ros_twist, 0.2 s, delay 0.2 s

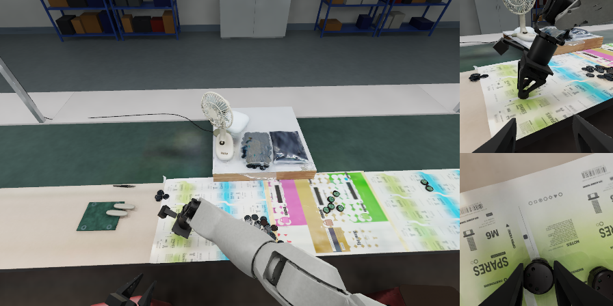R 570 269 24, 10 46 -88, 96 -26 -3, 28. L 356 316 128, 90 -42 -8, -42 -91 1, 49. Base. Camera 158 62 900, 69 0 -72, 0 -100 0

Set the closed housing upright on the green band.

right_twist: {linear: {x: -0.005, y: 0.002, z: -0.003}, angular: {x: 0.00, y: 0.00, z: 0.00}}
right_gripper: {position: 0.021}
left_twist: {linear: {x: -0.003, y: 0.005, z: 0.000}, angular: {x: 0.01, y: 0.01, z: -0.01}}
left_gripper: {position: 0.050}
cmd_vel: {linear: {x: 0.000, y: 0.000}, angular: {z: 0.00}}
